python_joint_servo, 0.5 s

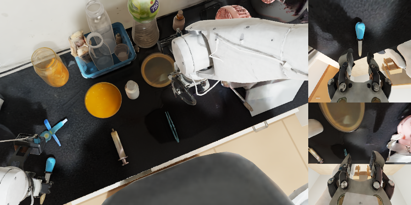R joints -122 74 111 -107 79 27 38, 379 -190 86, 0 -1 -100, 0 -100 1, 60. L joints 28 -15 -25 -128 11 20 -85, 285 284 53, 0 0 -100, -50 -86 0, 39. Camera 185 -6 887, 23 -9 -97, -38 -93 0
right.servo_j([-2.122, 1.296, 1.940, -1.871, 1.387, 0.467, 0.664])
right.gripper.move(0.060)
left.servo_j([0.492, -0.266, -0.438, -2.226, 0.186, 0.346, -1.490])
left.gripper.move(0.039)

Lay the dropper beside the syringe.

left.servo_j([0.543, -0.267, -0.394, -2.206, 0.227, 0.326, -1.412])
left.gripper.move(0.038)
